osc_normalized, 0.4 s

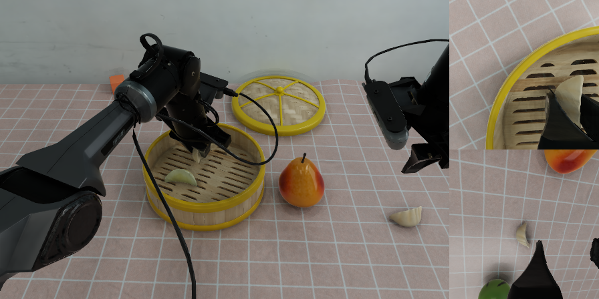R 414 -253 150, 19 5 -98, 97 12 20, 53. L 532 59 53, 29 -11 -95, -51 -86 -5, 24. Camera 5 12 532, 74 0 -68, -1 -100 -1

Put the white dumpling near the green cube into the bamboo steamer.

[-0.021, -0.114, -0.237, -0.034, 0.158, 0.052, -0.07, 0.005, -0.003, -0.003, 0.006, 0.004, 0.002, 0.01]
